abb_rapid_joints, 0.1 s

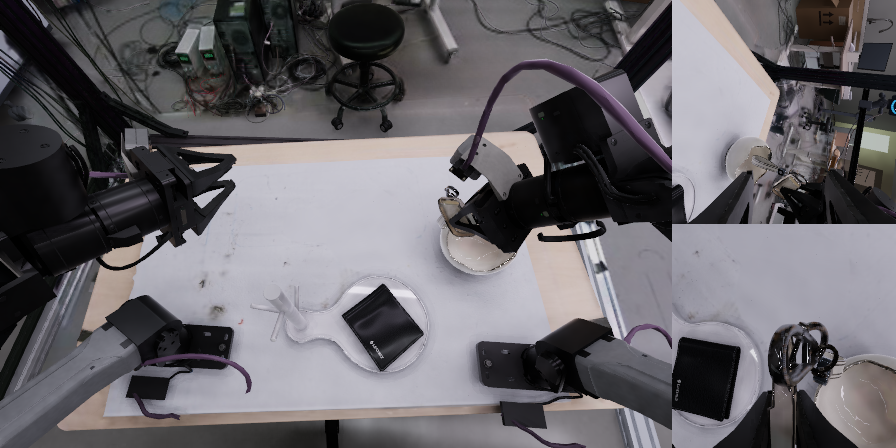R joints 30 59 56 -60 -18 -14, 179 -146 201, 22 48 -85, 76 -63 -16, 11. L joints -30 28 43 -37 10 -86, 184 169 285, 70 -60 -39, 30 -25 92, 36. Camera -35 7 616, 43 5 -90, 6 -100 -3
T_ROB_R: MoveAbsJ [30.5,59.0,56.2,-60.3,-17.7,-13.7], vmax, fine, tool0;
T_ROB_R: g_MoveTo 11.1;
T_ROB_L: MoveAbsJ [-30.1,28.3,42.7,-37.4,10.0,-86.2], vmax, fine, tool0;
T_ROB_L: g_MoveTo 35.6;

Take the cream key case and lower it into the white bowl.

T_ROB_R: MoveAbsJ [27.5,60.8,60.9,-77.7,-10.5,-22.3], vmax, fine, tool0;
T_ROB_R: g_MoveTo 0.0;
T_ROB_L: g_MoveTo 35.8;
